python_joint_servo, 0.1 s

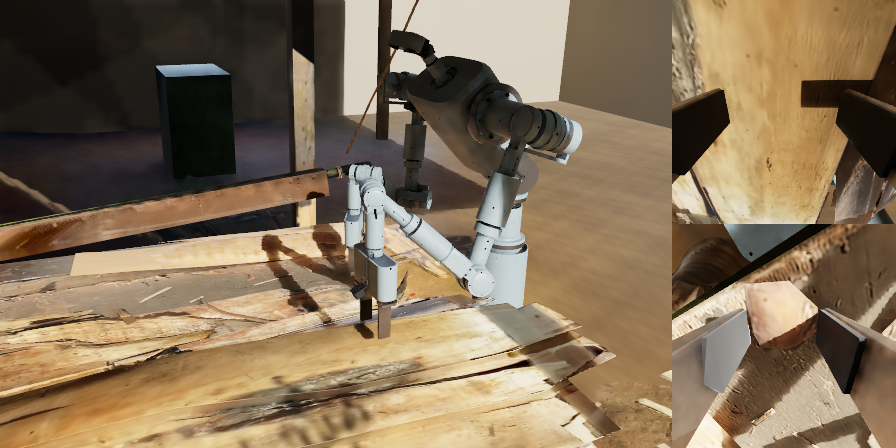R joints 137 -98 43 108 0 -118 75, 260 -171 44, -1 0 -100, 47 88 0, 54. L joints -149 -88 102 -113 -7 132 -17, 445 416 160, -1 2 -100, 3 -100 -2, 88. Camera 1007 1670 906, -33 -88 -34, -94 35 0
right.servo_j([2.385, -1.702, 0.749, 1.881, 0.002, -2.059, 1.313])
right.gripper.move(0.054)
left.servo_j([-2.601, -1.536, 1.783, -1.978, -0.120, 2.309, -0.304])
left.gripper.move(0.088)

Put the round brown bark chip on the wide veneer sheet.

right.servo_j([2.388, -1.689, 0.739, 1.889, 0.014, -2.052, 1.328])
right.gripper.move(0.049)
left.servo_j([-2.606, -1.537, 1.785, -1.974, -0.121, 2.308, -0.304])
